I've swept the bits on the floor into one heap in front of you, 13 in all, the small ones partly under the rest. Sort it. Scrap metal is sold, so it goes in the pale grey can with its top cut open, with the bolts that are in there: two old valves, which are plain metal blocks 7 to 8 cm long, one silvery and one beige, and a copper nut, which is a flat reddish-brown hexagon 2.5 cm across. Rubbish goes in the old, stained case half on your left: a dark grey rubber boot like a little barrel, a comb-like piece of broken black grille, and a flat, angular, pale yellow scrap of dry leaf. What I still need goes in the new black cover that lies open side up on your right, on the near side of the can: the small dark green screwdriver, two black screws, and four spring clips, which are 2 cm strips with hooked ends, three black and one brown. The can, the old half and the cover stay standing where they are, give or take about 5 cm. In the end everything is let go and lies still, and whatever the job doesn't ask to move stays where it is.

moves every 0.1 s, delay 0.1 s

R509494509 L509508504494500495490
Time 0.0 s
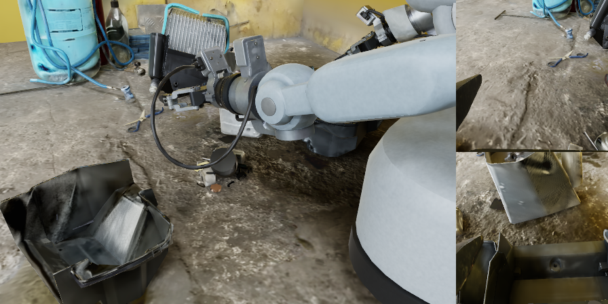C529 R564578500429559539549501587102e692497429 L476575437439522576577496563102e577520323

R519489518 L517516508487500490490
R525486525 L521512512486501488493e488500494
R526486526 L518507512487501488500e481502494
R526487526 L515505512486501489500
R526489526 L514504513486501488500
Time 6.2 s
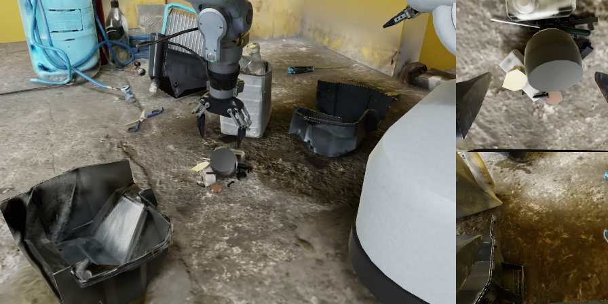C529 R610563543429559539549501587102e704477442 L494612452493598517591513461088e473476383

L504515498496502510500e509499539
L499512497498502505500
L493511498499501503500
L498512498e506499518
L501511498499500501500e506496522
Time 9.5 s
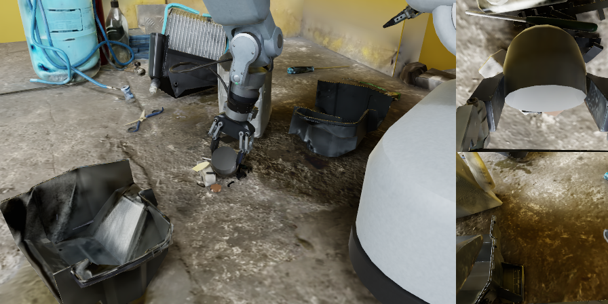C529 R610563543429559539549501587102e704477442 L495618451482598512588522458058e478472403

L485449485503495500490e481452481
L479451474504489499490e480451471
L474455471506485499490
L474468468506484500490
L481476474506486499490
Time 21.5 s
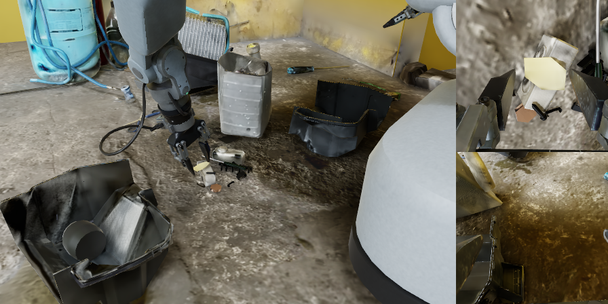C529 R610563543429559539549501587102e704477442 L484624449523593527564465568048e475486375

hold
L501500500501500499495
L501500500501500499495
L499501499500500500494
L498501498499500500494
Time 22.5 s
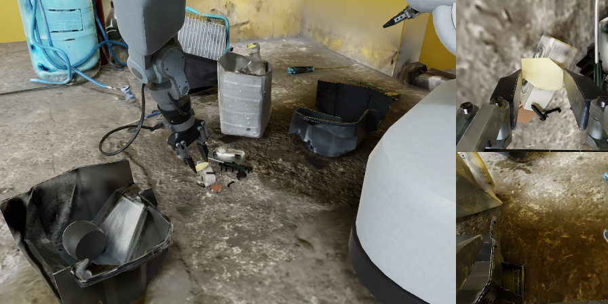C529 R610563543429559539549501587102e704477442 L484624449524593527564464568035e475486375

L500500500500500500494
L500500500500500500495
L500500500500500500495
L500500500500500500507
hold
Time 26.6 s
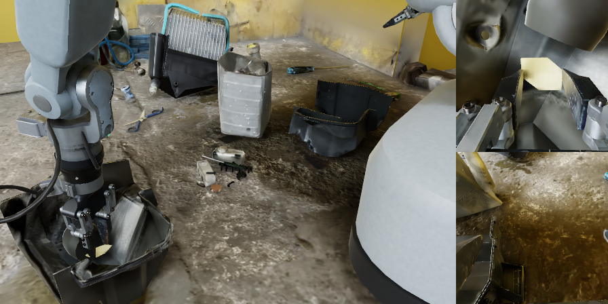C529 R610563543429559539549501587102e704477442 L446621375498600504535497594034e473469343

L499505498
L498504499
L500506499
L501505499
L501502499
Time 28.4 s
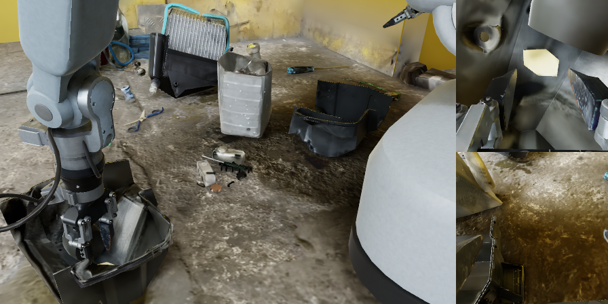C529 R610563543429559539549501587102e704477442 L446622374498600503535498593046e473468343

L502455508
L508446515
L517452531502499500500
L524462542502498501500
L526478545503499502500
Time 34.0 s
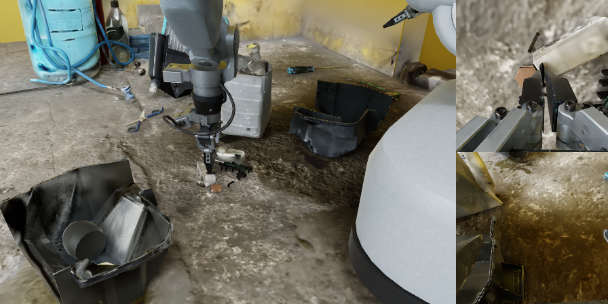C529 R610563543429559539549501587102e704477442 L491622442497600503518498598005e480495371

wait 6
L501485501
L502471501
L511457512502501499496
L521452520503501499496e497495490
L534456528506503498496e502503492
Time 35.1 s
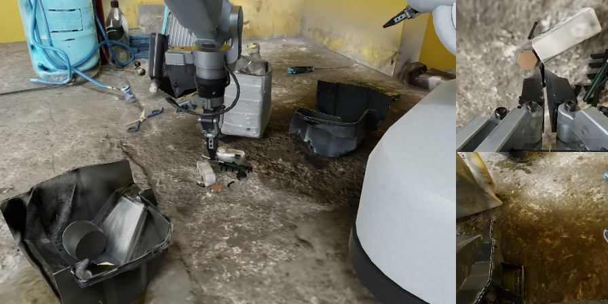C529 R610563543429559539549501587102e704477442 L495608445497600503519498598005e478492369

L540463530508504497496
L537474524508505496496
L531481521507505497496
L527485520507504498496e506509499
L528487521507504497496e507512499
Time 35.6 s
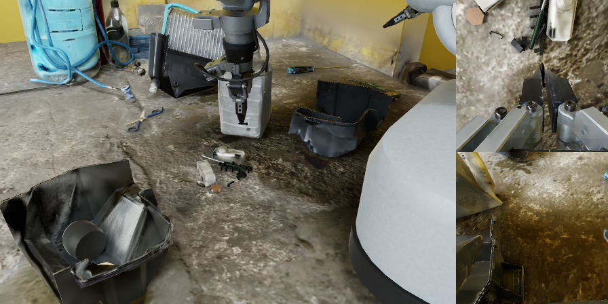C529 R610563543429559539549501587102e704477442 L511596457502599516526484595005e479494368

L531489519507504496496
L530490520508504497496
L531492520508504497496
L531493520508505497496
L530494520508505497496
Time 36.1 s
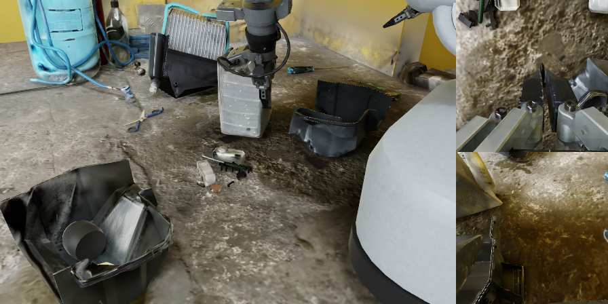C529 R610563543429559539549501587102e704477442 L525591467509595529531470590005e482498368

L530495519507505497496e509513502
L531497518507505496496e511515502
L532498519508504496496
L529499519508504497496
L530500518507505497496
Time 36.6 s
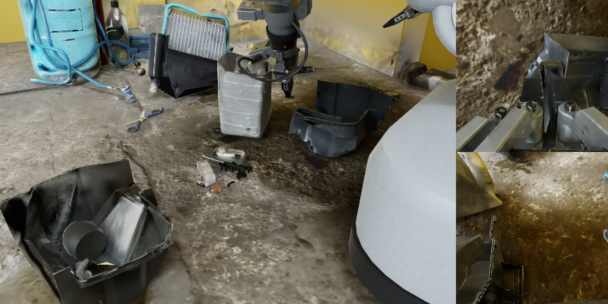C529 R610563543429559539549501587102e704477442 L538589476516590540535457583005e486503370

L530503517507505497496
L530505517507504497496
L530508516506504497496e516517507
L530509517505504497496e517517508
L529510518505503497496
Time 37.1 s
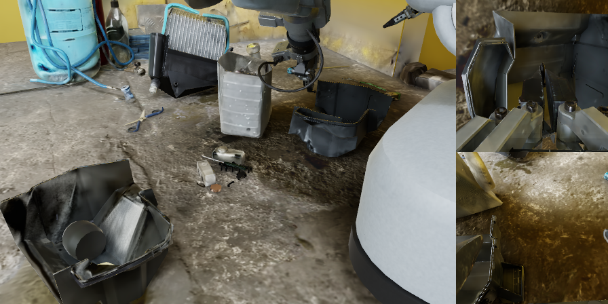C529 R610563543429559539549501587102e704477442 L555591486525583551539444573005e492510375

L527510519506503498496
L527514516505504498496
L528517515504504498496
L526519515503503499496
L526522514503502499496e523516512
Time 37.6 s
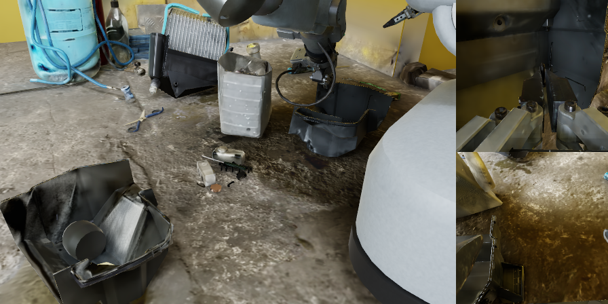C529 R610563543429559539549501587102e704477442 L569596496531576557541435564005e501516382

L524525513e526516512
L522528512
L517529512
L515532509
L507524502
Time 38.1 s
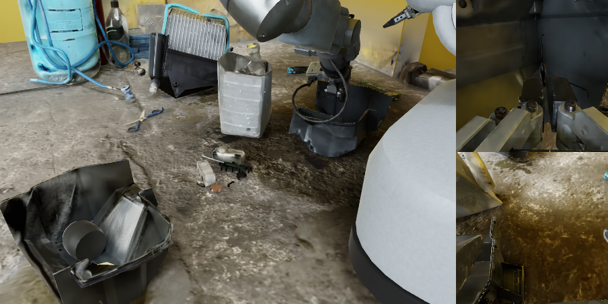C529 R610563543429559539549501587102e704477442 L580608504532574559541433562005e511522389

L505522500
L503523502
L506525501
L503517499e512505502
L501514498e509505499
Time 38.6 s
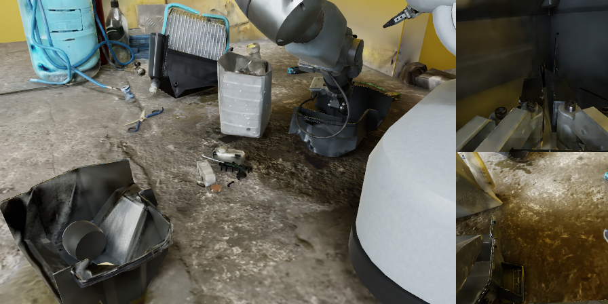C529 R610563543429559539549501587102e704477442 L582617505532575558541434563005e517525393

L500512499
L499512499
L499511499
L501510499
L501510499
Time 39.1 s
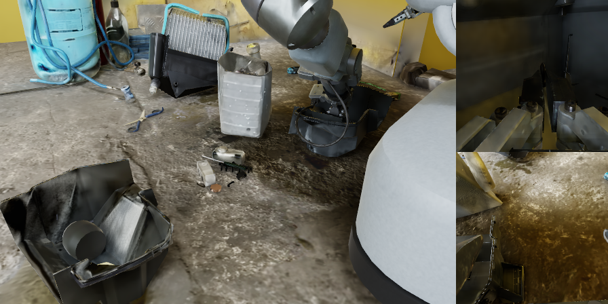C529 R610563543429559539549501587102e704477442 L582621505532575559541434563005e520526393

L501510498
L500510497
L501506497
L501503498
L501502498
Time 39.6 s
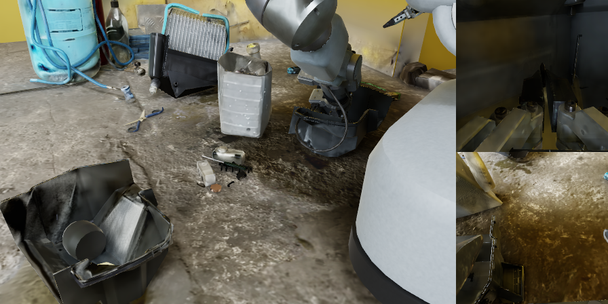C529 R610563543429559539549501587102e704477442 L582624505532575558541434563005e522526394

L501502498
L500502498
L500502498
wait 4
L500500500500500500525
L500500500500500500525
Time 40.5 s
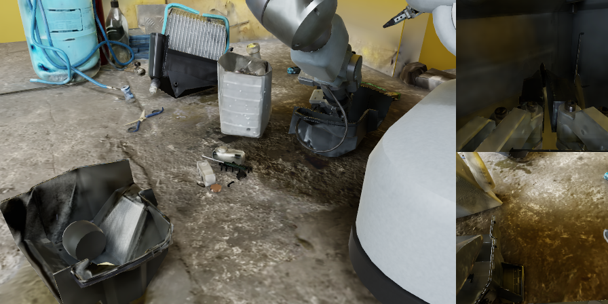C529 R610563543429559539549501587102e704477442 L583624505532575558541434563008e522526394

L500500500500500500520
L500500500500500500506
hold
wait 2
L499486500
L499472499
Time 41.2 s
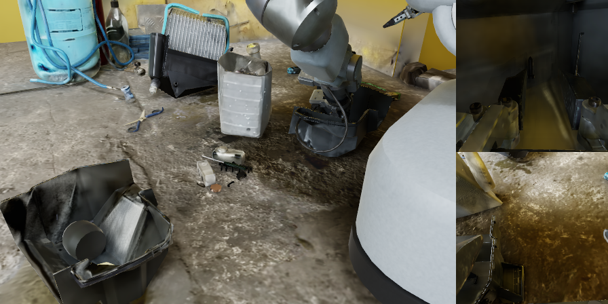C529 R610563543429559539549501587102e704477442 L583623504532576557541435563028e519525393

L493453498
L488443496
L478444489500500501500
L473448484499500502500e474491472
L472461483499500503500e480492474
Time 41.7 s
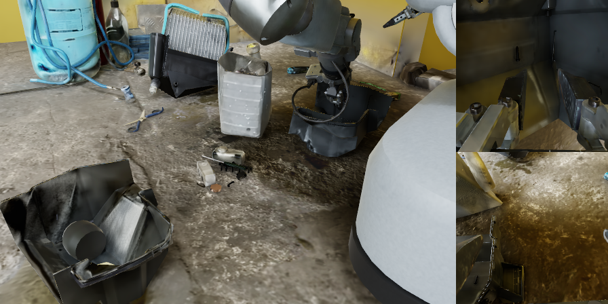C529 R610563543429559539549501587102e704477442 L574602497530578555543438565028e508522385

L475471484499500503500
L477481482498501503500
L473483483497500504500
L471487481497500505500
L472487482497500505500
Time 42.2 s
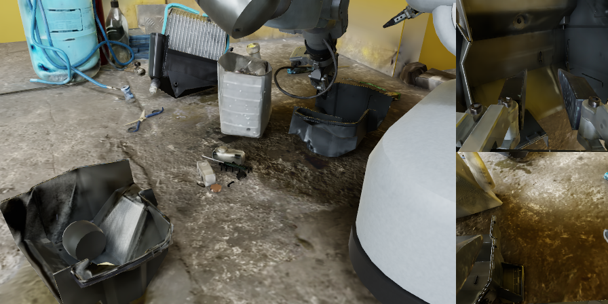C529 R610563543429559539549501587102e704477442 L561593488525583551547444568028e500517375

L471491480496500505500e490493484
L471491482496501506500e492494485
L471494481496500506500
L472496480496500506500
L471498480496500506500
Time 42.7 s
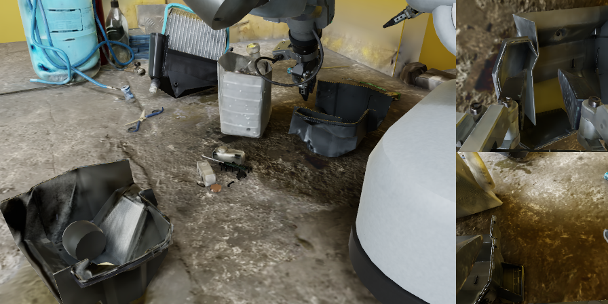C529 R610563543429559539549501587102e704477442 L546591477516589543553455572028e494513369

L471498481496500506500
L472500480495500506500
L472501480495501506500
L473503479495501506500e497495488
L472504479495500507500e498496487
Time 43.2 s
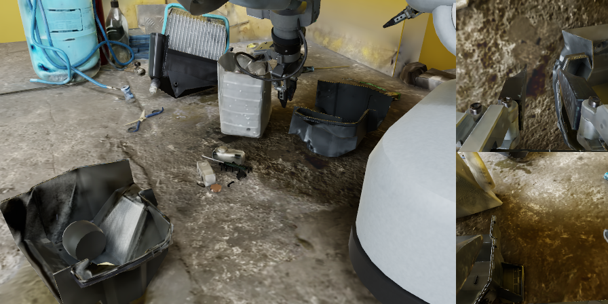C529 R610563543429559539549501587102e704477442 L533592467507593536557467575028e490508364

L473505480496500506500
L472505479495500506500
L470507479495500506500
L472507481496500506500
L471510479496500506500
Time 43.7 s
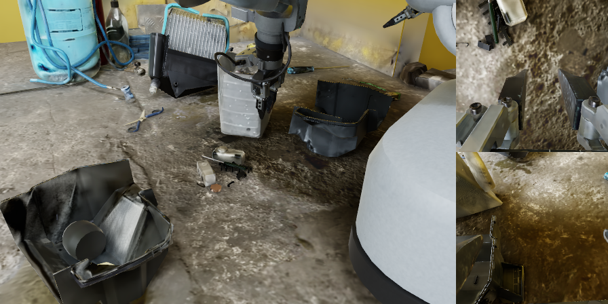C529 R610563543429559539549501587102e704477442 L519595456496596527561481577028e488505358

L471510478495500506500
L471512478495500505500e501498488
L471512480496500505500e502499488
L472515479496499504500
L474515480497500504500
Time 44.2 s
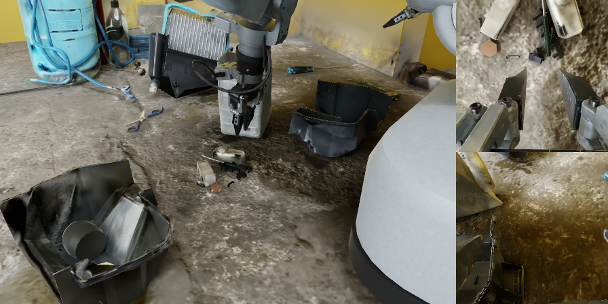C529 R610563543429559539549501587102e704477442 L505601446488597520562492578028e487503353

L484510487498500503500
L488511487498500502500
L488512489498500502500
L485514486
L491509491
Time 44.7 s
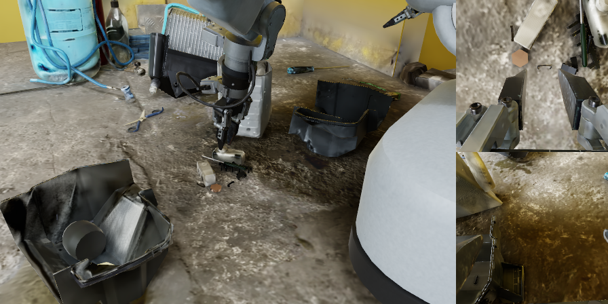C529 R610563543429559539549501587102e704477442 L497607441484597518563496578028e487502351

L493509493
L496509496
L496510495
L496509495
L497508496
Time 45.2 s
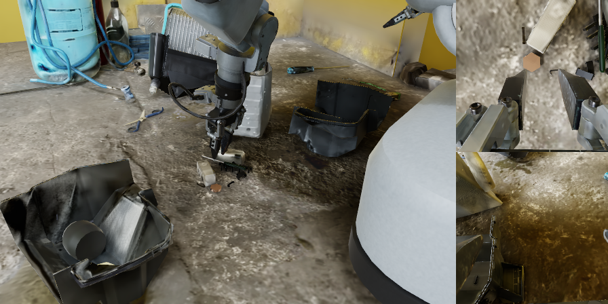C529 R610563543429559539549501587102e704477442 L495611439484597517563497578028e487502350

L497507496
L497507496
L498506497e504505498
L499504497e504504498
hold
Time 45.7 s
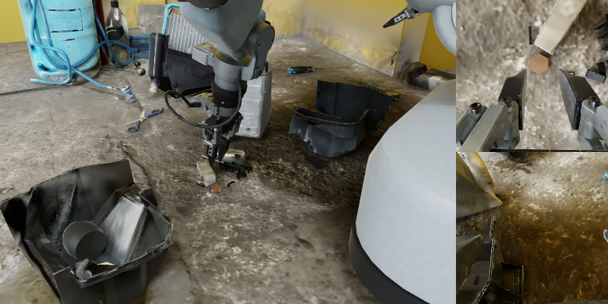C529 R610563543429559539549501587102e704477442 L494614437484597517563497578028e488503350

hold
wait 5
L501513500495500494507
L502524499491500490507
L494520501492499493505
L492516500495499496500
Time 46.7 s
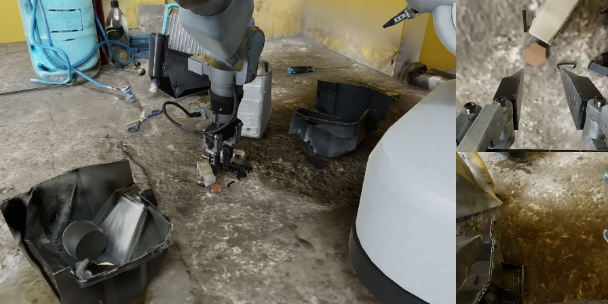C529 R610563543429559539549501587102e704477442 L495620437494599508563498578034e489505355

L495515500497500497500
L497515499498500497500e495497515
L497512499498499498500e493494514
L495509498498500499500
L497507500
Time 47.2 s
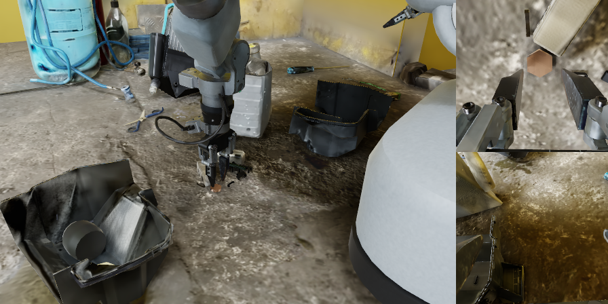C529 R610563543429559539549501587102e704477442 L494626437499600505562497578034e488505361

L498507499
L499508499e496496510
L500508499e495495511
L497505499
L497502500
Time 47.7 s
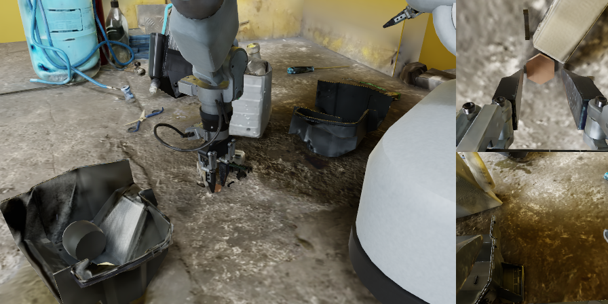C529 R610563543429559539549501587102e704477442 L494630437499600504563497578034e487505365

hold
hold
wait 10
L499500499499500500466
L499500499499500500466
L498500498499500500476
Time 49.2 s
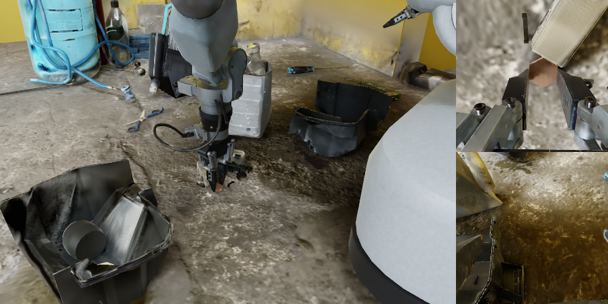C529 R610563543429559539549501587102e704477442 L494630437499600504563497578023e487504365

L499500498500500500477
L499500499500500500477
L500500499500500500477
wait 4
L501486501
L501472503
L506457519
L511449532504499500490
